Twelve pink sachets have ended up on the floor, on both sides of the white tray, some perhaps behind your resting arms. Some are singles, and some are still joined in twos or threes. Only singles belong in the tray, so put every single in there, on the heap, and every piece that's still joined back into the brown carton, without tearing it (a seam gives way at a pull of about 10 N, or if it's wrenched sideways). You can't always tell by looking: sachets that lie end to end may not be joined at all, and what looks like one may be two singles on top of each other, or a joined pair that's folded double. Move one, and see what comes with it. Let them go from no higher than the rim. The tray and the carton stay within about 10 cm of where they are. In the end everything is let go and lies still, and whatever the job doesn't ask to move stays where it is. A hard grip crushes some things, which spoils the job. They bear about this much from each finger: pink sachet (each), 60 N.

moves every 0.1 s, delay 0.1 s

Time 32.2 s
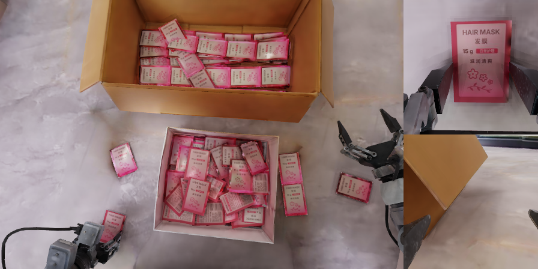C582 R585647284476524594597497525102e577574146 L428679208505597523596501473059e370539161

L502499498500500499492
L502499498500500500492
L504489498
L508480498
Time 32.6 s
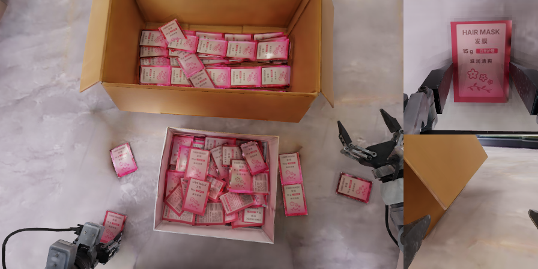C582 R585647284476524594597497525102e577574146 L428679208505597523596501474059e370538161

L520469496
L529462494
L524474495
L510490498
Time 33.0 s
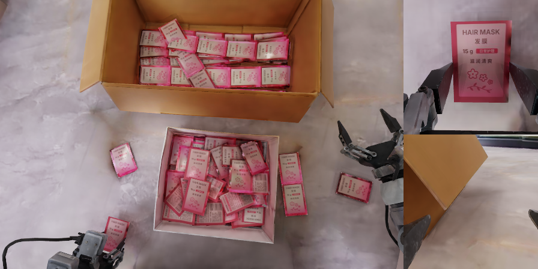C582 R585647284476524594597497525102e577574146 L436668206505597523596501474059e369535161

hold
hold
hold
hold
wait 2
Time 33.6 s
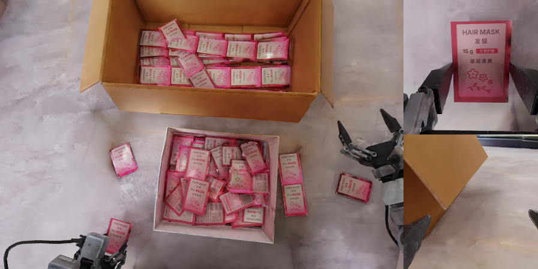C582 R585647284476524594597497525102e577574146 L437666206506597523596501473059e368534161

hold
L507489507500498498490
L514477514501497497490
L527462526502496495490
L538454532502494493490
L548454540503493491490
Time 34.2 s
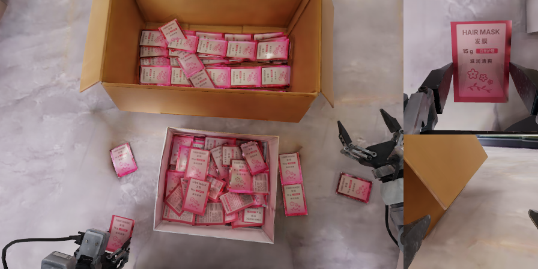C582 R585647284476524594597497525102e577574146 L443656211508597523598496479058e368534161

L554459539503493491490
L558471539503493491490
L562480538503493491490
L560497536503492492490
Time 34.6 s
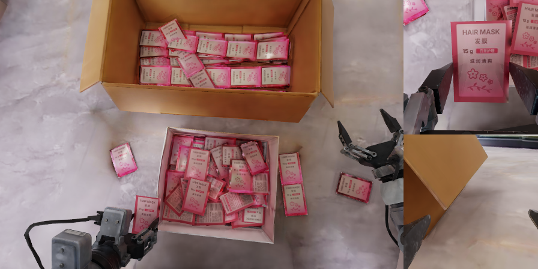C582 R585647284476524594597497525102e577574146 L465642225517595527598485490058e376547162

L560511533502492493490
L551527527501493496490
L545534524501493498490e546537517
L529530514500495500490e531523516
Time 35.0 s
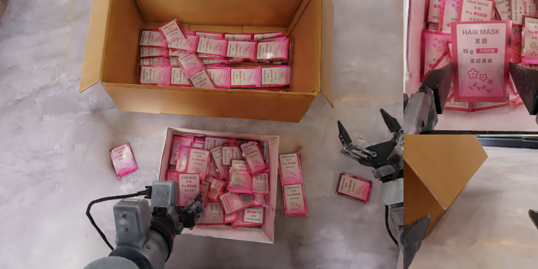C582 R585647284476524594597497525102e577574146 L488647237522592532597477501058e395566164

L517521509
L506511505500499501519
L503504503500500500519
L501500502501500500514
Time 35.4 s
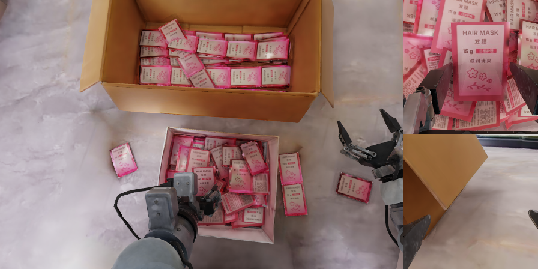C582 R585647284476524594597497525102e577574146 L494654240521592532597477504066e403572167

L501500502
hold
hold
hold
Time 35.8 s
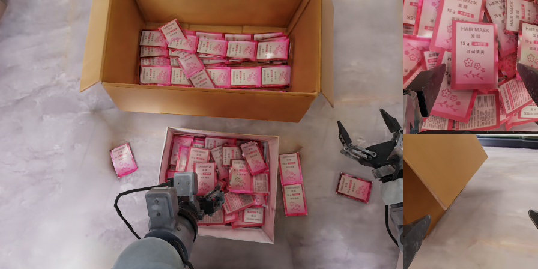C582 R585647284476524594597497525102e577574146 L494655240520592533597477504075e402571167

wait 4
L493488504501498500500
L485476507502497501500
L465467513504493503500
L451465516505491505500
L440479517504490506500
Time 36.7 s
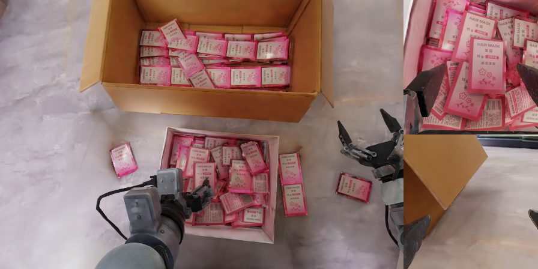C582 R585647284476524594597497525102e577574146 L484645245515591538598480510075e398569166

L437493517503489505500
L434512514502489507500e484485487
L437524513501490507500e491490488
L441539508499490507500
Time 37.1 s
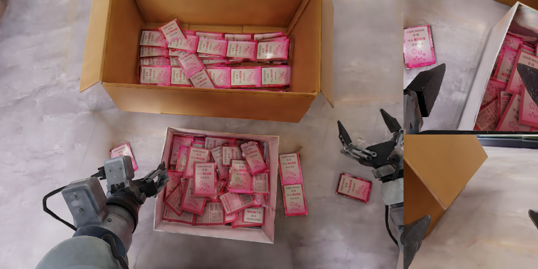C582 R585647284476524594597497525102e577574146 L460644252501590544596487524075e390562163

L442545508499491508500
L453550505498492507500
L460552504498493506500
L475539503498495504500
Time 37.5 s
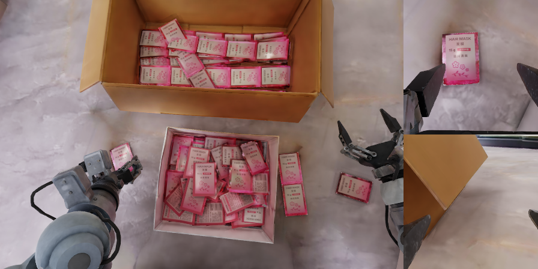C582 R585647284476524594597497525102e577574146 L440662256488590542594496535075e391563162

L484527500498497504500e512510501
L495511501e509506499
L497504499
L498500500
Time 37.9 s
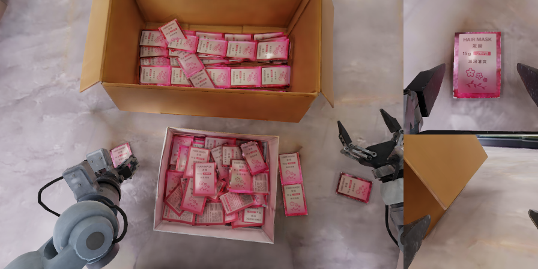C582 R585647284476524594597497525102e577574146 L435672257483590540592500539075e395566163

hold
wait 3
L498511499500501500500
L497522498500503500500
L497521497
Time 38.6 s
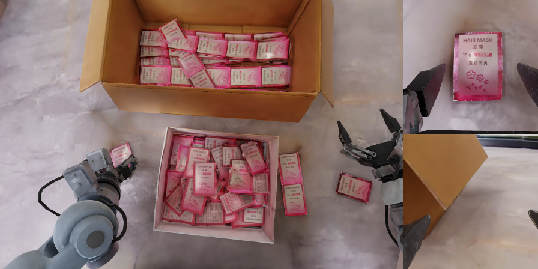C582 R585647284476524594597497525102e577574146 L435674257484590541593500537075e395566163

L498513499
L500505502500500500475
L500502502500500500475
L501500501500500500483
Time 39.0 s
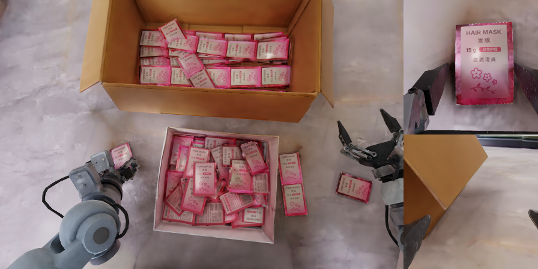C582 R585647284476524594597497525102e577574146 L434679256484590540593501536064e396567164

L502500500500500500492
L502500500500500500492
L501500500500500499492
L504490502
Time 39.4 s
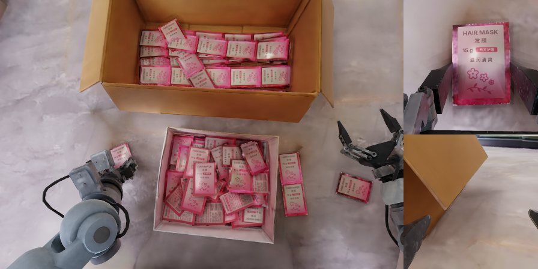C582 R585647284476524594597497525102e577574146 L434679256484590541593501536059e396567164

L507480503
L518468508
L528462511
L523474510
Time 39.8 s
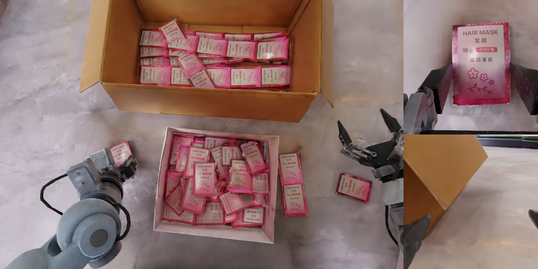C582 R585647284476524594597497525102e577574146 L437671257483590539593502536059e396567164

L511489508e506504499
Le504502497
hold
hold
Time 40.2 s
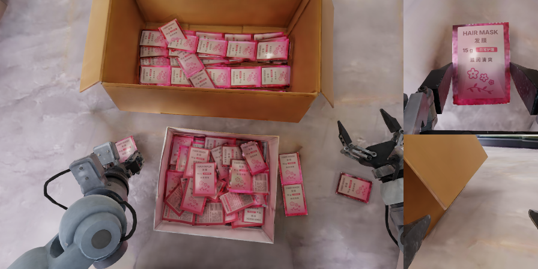C582 R585647284476524594597497525102e577574146 L442666260484590541593500536059e398568163

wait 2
L503487495
L506473491502500499490
L511454489504501496490
L512442487504500495490
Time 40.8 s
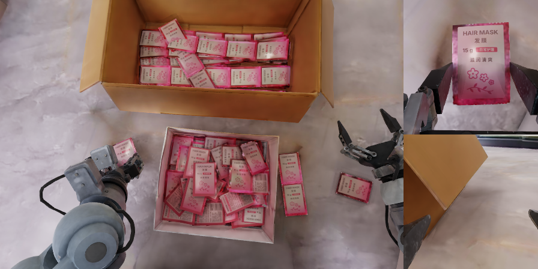C582 R585647284476524594597497525102e577574146 L443659257485590542593499536059e396566161

L516433491505500494490
L518431495506500493490e493488480
L518430501506500493490e499494483
L519431505506499493490
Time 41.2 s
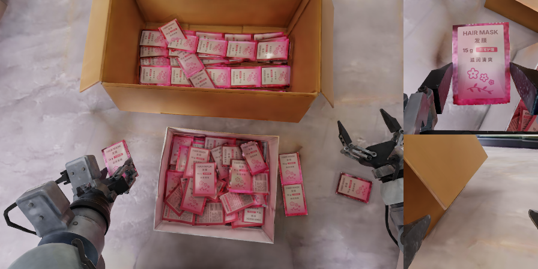C582 R585647284476524594597497525102e577574146 L448633253492588547593490536059e391561154

L522431516508499492490
L523434523508499491490
L523439537509498491490
L523444546510498490490e527527530
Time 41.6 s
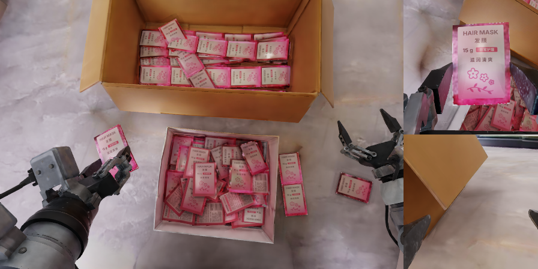C582 R585647284476524594597497525102e577574146 L457608259500584554590476536059e394563156

L523457555509498491490e530527540
L522468560508497492490
L521487564506498492490
L521501564504498493490
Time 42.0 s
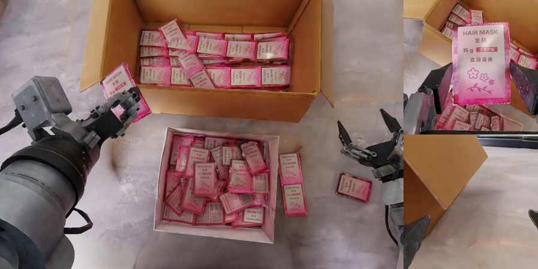C582 R585647284476524594597497525102e577574146 L467593281509576564585460535059e406573171

L518517561501497495490
L519526558500498496490
L516539550498498497490
L514546545496498498490
